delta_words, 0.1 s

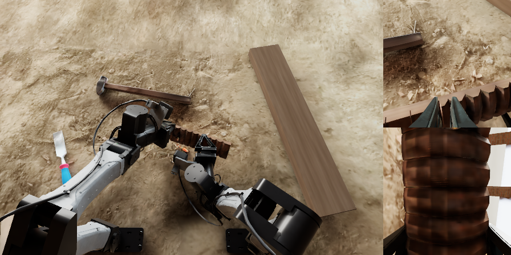R 37 776 271, -3 34 94, 9 -94 34, 72. L -71 729 323, 54 62 56, 81 -20 -56, 14. Camera 853, 0 92 40, 100 0 0

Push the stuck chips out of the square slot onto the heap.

R close 17 L left 1 down 7 near 2 tipaway 0 close 1
